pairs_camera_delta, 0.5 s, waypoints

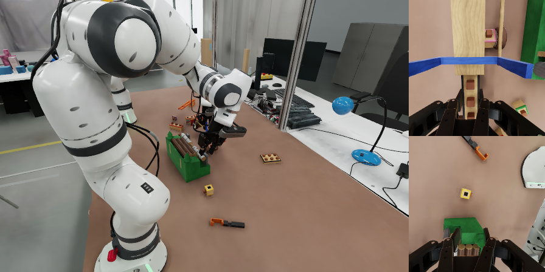R 9 67 861, -37 81 46, -75 3 -66, 50. L 17 -55 1243, -5 83 55, -87 23 -44, 32. Camera 716, 0 -85 -53

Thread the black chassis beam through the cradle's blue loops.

R: position x=+0 y=+0 z=+0 rotation rx=+0.0 ry=-0.1 rz=+0.1 grip=-1 | L: position x=-3 y=+1 z=-1 rotation rx=-0.4 ry=-0.2 rz=+0.0 grip=-32
